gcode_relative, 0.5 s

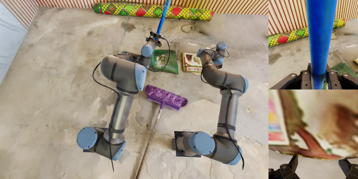R 796 -794 7, 1 -41 -91, 100 2 0, 88. L 808 -99 317, 82 -31 -48, -40 -91 -9, 29. Camera -43 51 1183, 40 2 -92, 4 -100 0

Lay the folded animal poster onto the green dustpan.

T1 G91 G1 X-25.4 Y-5.7 Z-0.1 A1.1 B0.1 C-3.8 S87.6
T2 G91 G1 X0.0 Y0.0 Z0.0 A0.0 B0.0 C0.0 S0.0
